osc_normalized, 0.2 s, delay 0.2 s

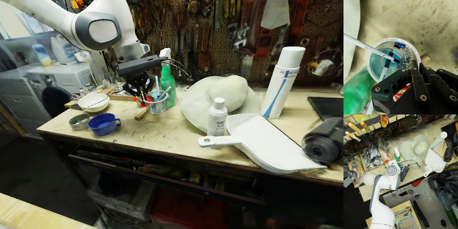R 533 -295 95, 4 -6 -100, -60 79 -8, 8. Camera 63 -571 365, 79 27 -55, 27 -96 -8

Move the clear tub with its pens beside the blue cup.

[0.000, 0.002, -0.001, 0.000, 0.000, 0.000, 0.99]
